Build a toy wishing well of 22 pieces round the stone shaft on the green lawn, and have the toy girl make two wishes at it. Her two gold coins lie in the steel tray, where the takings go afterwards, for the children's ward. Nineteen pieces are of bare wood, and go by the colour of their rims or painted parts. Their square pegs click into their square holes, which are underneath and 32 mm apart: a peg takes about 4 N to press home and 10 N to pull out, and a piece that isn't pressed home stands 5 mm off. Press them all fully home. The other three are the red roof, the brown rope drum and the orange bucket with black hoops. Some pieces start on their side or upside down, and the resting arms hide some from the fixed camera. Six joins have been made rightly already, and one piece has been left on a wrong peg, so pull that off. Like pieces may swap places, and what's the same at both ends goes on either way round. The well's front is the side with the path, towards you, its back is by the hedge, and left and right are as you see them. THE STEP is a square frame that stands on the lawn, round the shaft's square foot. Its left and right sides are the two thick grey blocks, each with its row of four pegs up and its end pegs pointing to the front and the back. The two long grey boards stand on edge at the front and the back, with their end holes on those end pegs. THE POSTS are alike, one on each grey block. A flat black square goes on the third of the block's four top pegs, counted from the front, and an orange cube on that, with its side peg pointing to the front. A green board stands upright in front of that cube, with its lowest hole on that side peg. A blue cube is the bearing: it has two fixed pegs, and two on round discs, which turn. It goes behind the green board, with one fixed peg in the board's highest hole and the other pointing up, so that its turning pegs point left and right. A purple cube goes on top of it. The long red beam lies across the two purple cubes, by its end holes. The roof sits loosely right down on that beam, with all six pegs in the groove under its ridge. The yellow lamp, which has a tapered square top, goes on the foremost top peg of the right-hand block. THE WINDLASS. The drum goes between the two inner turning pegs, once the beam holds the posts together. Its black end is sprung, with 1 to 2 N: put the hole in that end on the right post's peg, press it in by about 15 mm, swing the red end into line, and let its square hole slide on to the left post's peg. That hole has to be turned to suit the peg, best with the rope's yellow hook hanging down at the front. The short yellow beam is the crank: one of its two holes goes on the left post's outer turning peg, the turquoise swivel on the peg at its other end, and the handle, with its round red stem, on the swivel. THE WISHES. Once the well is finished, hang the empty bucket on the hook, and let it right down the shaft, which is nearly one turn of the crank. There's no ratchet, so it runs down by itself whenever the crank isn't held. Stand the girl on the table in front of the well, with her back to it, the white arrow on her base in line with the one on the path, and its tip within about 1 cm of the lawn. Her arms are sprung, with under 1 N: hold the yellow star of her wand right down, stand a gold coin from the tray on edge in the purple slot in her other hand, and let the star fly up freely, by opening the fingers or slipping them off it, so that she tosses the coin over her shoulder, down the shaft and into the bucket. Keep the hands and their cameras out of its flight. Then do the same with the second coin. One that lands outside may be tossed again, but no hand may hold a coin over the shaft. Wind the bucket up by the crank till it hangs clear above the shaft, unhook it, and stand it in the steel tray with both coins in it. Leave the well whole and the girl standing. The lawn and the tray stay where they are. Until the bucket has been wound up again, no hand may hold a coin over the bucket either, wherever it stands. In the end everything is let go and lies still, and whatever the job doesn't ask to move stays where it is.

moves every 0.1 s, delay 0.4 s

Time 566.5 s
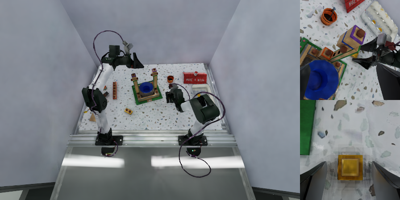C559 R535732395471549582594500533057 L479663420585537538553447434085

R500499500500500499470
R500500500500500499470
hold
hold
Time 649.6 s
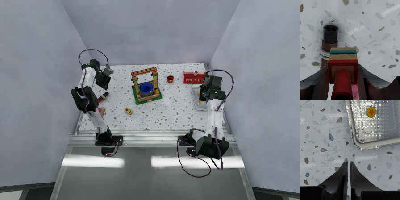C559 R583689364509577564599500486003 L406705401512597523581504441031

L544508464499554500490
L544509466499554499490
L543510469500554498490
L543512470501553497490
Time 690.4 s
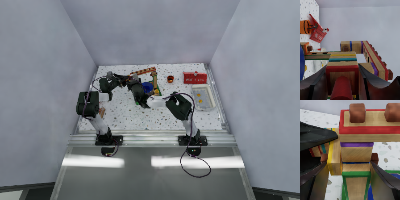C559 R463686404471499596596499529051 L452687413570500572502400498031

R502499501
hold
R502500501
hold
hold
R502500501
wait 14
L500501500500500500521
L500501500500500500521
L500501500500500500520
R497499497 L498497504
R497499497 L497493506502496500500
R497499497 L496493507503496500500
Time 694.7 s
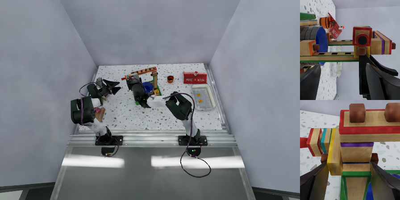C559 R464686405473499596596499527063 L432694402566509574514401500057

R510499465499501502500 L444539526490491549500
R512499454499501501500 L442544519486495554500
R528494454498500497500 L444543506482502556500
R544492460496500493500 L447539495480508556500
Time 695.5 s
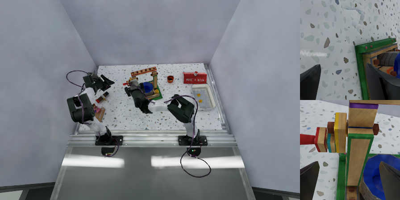C559 R467690392473503596596491528078 L411706414536551578577437506057

R587524519480503484500 L462507459473531543500
R585526511477501486500 L462503457472533541500
R586525500476501490500 L462499459472535537500
R587523493475502493500 L463496461472536535500
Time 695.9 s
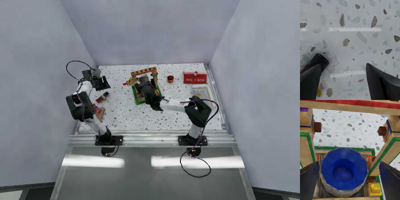C559 R491683396481511598596482520078 L402711409521577561597477495057

R586523481474503497500 L465498471475534530500
R583524472473503500500 L467500479478532527500
R578524460472504504500 L472513490484524521500
R574523451472505507500 L475524498489516516500
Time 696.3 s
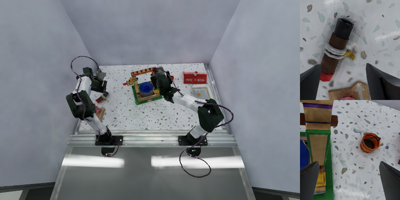C559 R521684404493529595595473515078 L394712398508592538593507465057

R565519439472506511500 L483529498492508510500
R558515431474508514500 L489533494493502506500
R545510428478509516500 L492524495495499505500
R535507428481509518500 L491514499497498505500
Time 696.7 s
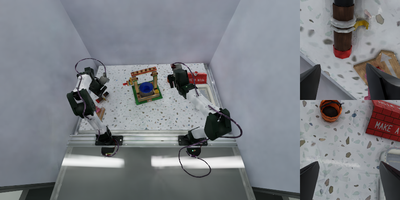C559 R552687399505550587596474510078 L388713392498598521576515436057

R521507436485509517500 L490505503499497506500
R513506445487508517500 L490504503499497506500
R506503461493507513500 L490504502498497505500
R504499473497506511500 L491504501498497505500
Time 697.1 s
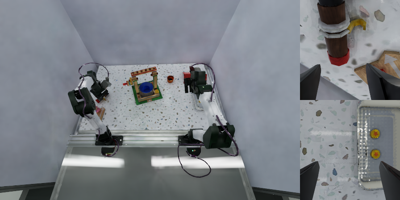C559 R575689382512568573599484499078 L388721390497599515571513431057

R499498485500503508500 L491504501497497505500
R496498492501501506500 L491504501497497505500
R492499496501500505500 L491504501497497505500
R492499498501499505500 L491504501498497505500
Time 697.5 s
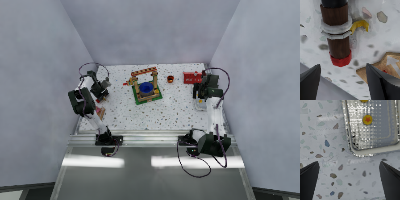C559 R583689367512576564599494488078 L387721391496599516571514431057

R492499498501500505500 L491503501498497505500
R492499498501500504500 L492502501499497504500
R493499499501500504500 L494501502499498504500
R493499499502500504500 L494500502499498503500
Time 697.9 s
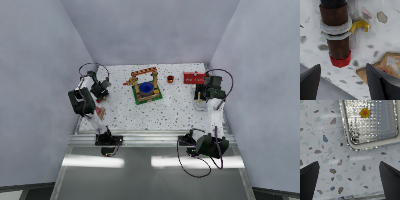C559 R585689364513577563599496486078 L387722390496599515571513431057

R493499499502500504500 L494501502499498503500
R493499499502500504500 L494501502499498503500
R493499499502500504500 L494500502499498503500
R493499499502500504500 L494500502499498503500
R494499499501500504500 L494500502500498503500
R495501499500500504500 L494500502500498503500
R496502500499501503500 L494500502499498503500
R498502500 L494500502499498503500
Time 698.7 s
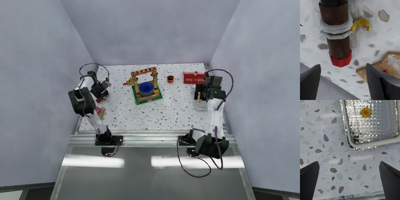C559 R585689364512577563599496486078 L387722390495599514571513431057

R499502499 L494500502499498503500
R499502499 L494500502500498503500
R499502500 L494500502500498503500
R499502500 L495500502500498503500
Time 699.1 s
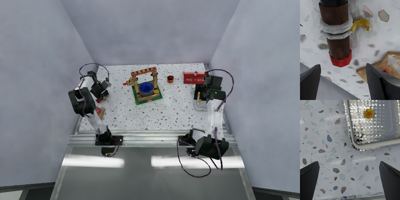C559 R583688364510576564599498487078 L387722390495599514571513431057

R499502500 L495500503500498503500
R499502500 L495500503500498503500
R499502500 L496500503500498502500
R499502500 L496499503500498502500
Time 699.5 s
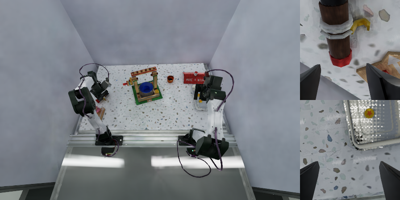C559 R583688364510576564599498487078 L386722390495599514571514431057

R499502500 L496499503500498502500
L496499503500498502500
L496499503501498502500
L496498503501498502500
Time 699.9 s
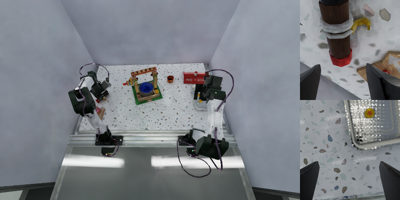C559 R583688364510576564599499486078 L386722390494599513571514431057

L496498503501498502500
L496498503501498502500
L496498503501498502500
L496498503501498502500
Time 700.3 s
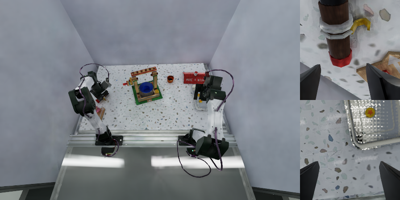C559 R583688364510576564599500485078 L386723390494599513571513431057

L496498503501498502500
L497498503
L498498503
L498499503
L499499503
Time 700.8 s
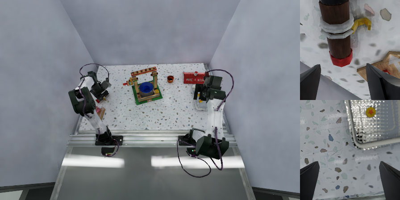C559 R583688364510576564599500486078 L386723390493599513571514431057

L499499503
L499499502
L499499502
L498504508501498501500
L497510513503497502500
L497516514503497502500
L497519513503498502500
L498519509
L498522503500499500500
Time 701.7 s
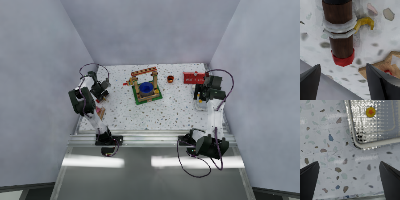C559 R583688364510576564599500486078 L385723391492599513571515431057

L498522497
L496521494497498499500
L497517493497498499500
L498514493497498499500
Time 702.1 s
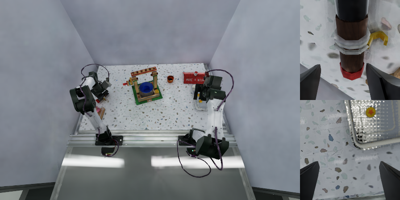C559 R583688364510576564599500486078 L384727395490598517572518433057

L501509494
L503505494499499499500
L503505494
L502505494
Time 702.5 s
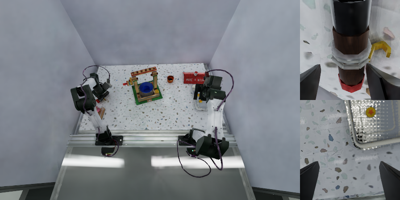C559 R583688364510576564599500486078 L384732395491598516572518433057

L501504494
L501503494
L501503494
L501504494
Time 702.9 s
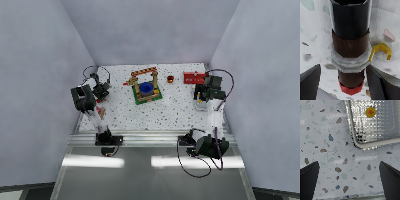C559 R583688364510576564599500486078 L384732395491598515572517433057

L501504494
L501504494
L501504494
L502504494
L502503495
L502502496
L501502496
L501502496
L501502496
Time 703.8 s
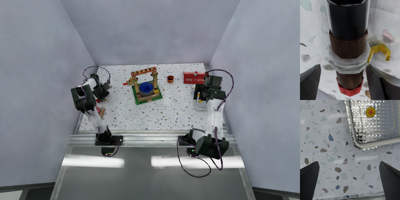C559 R583688364510576564599500486078 L384733395491598515572517433057

L501502496
L501501496
L501500498
hold
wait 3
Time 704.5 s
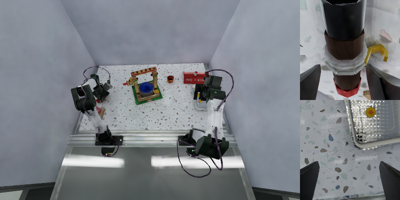C559 R583688364510576564599500486078 L384734394491599514572516433057

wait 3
L500498499501501500500
L500498497501502499500
L500498497
L500495499
L500497500501501500500
L501499500500501500500
hold
hold
